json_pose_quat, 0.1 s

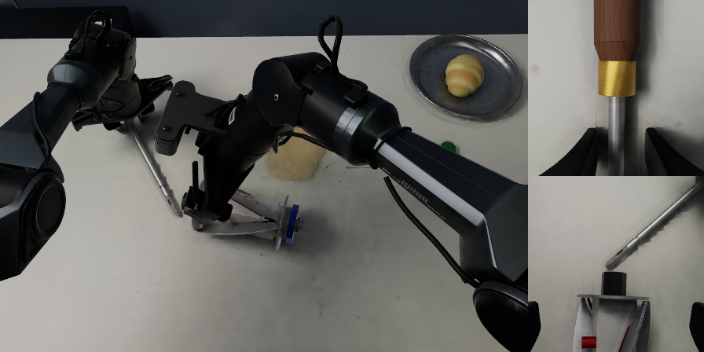R 359 95 129, 9 47 -88, 98 -22 -1, 99. L 535 248 13, 22 14 -97, 50 -86 -1, 32. Camera 66 22 640, 49 -1 -87, -1 -100 0
{"right": {"position": [0.359, 0.095, 0.129], "rotation": [0.160, -0.757, -0.604, -0.190], "gripper": 0.099}, "left": {"position": [0.535, 0.248, 0.013], "rotation": [0.041, -0.957, -0.258, -0.124], "gripper": 0.032}}

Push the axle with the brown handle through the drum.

{"right": {"gripper": 0.100}, "left": {"gripper": 0.028}}
